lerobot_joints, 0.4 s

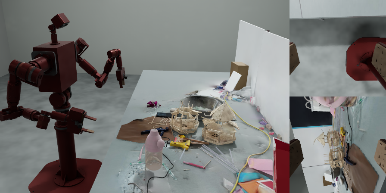R joints 70 -99 -59 -117 63 38 27, 374 -408 174, 97 2 -23, -23 -2 -97, 74. L joints 46 82 -71 -109 -30 140 -35, 369 407 161, 11 -2 -99, 0 -100 2, 74. Base. Head 1 55. Camera 864 -1770 868, -13 93 -34, 99 14 0
{"right_j1.pos": 69.8, "right_j2.pos": -99.3, "right_j3.pos": -58.9, "right_j4.pos": -117.3, "right_j5.pos": 63.1, "right_j6.pos": 38.0, "right_j7.pos": 26.7, "right_grip.pos": 100, "left_j1.pos": 45.8, "left_j2.pos": 82.2, "left_j3.pos": -70.8, "left_j4.pos": -109.1, "left_j5.pos": -29.6, "left_j6.pos": 139.8, "left_j7.pos": -34.6, "left_grip.pos": 100, "forward.pos": 0.0, "left.pos": 0.0, "turn_left.pos": 0.0, "pan.pos": 0.9, "tilt.pos": 55.0}

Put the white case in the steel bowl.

{"right_j1.pos": 69.8, "right_j2.pos": -99.3, "right_j3.pos": -58.9, "right_j4.pos": -117.3, "right_j5.pos": 63.1, "right_j6.pos": 38.0, "right_j7.pos": 26.7, "right_grip.pos": 100, "left_j1.pos": 45.8, "left_j2.pos": 82.2, "left_j3.pos": -70.8, "left_j4.pos": -109.1, "left_j5.pos": -29.6, "left_j6.pos": 139.8, "left_j7.pos": -34.6, "left_grip.pos": 100, "forward.pos": 19.8, "left.pos": 1.3, "turn_left.pos": -0.2, "pan.pos": 0.9, "tilt.pos": 54.8}
